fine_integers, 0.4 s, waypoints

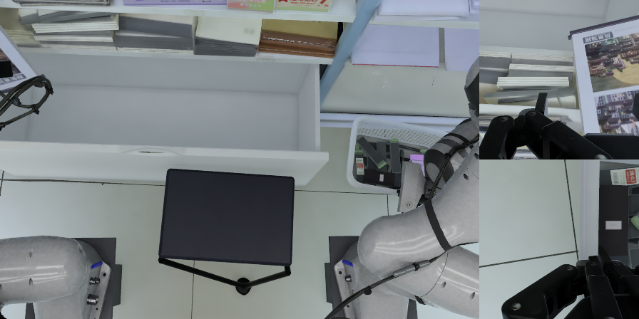R 222 -510 103, 16 27 -95, 98 -19 11, 6. L 348 422 675, 47 0 -88, -2 100 -1, 89. Camera -3 -8 1453, 23 -3 -97, -1 -100 3
22197,-51026,10265,-23009,-19335,-4576,614,34784,42175,67467,-256,26471,-110,8880

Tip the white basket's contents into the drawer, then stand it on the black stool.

22596,-51009,13104,-23169,-19610,-5329,7,34785,42173,67469,-256,26471,-111,8880
